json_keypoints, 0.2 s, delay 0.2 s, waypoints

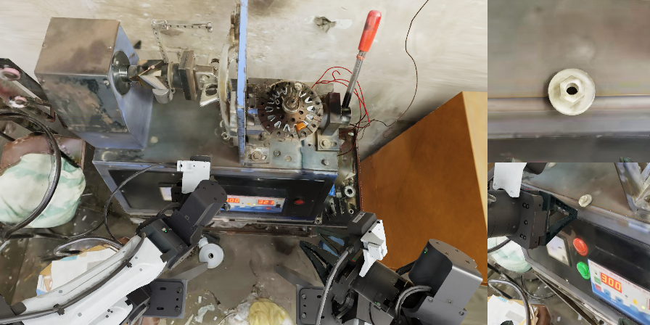R 135 -122 187, 53 73 -43, 62 -68 -39, 40. L 266 104 30, 70 -1 -71, -1 -100 1, 41. Camera 117 -1 710, 28 1 -96, 5 -100 0
{"right": {"points": [70.6, -209.8, 238.5, 116.1, -101.8, 199.0, 153.2, -142.6, 175.6]}, "left": {"points": [181.6, 105.5, 115.4, 265.3, 73.9, 29.8, 265.8, 134.7, 29.4]}}

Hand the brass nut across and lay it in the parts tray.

{"right": {"points": [70.2, -209.1, 238.6, 116.4, -101.6, 198.6, 152.9, -142.4, 175.5]}, "left": {"points": [189.2, 101.3, 121.6, 279.9, 71.9, 42.4, 279.3, 133.4, 42.8]}}
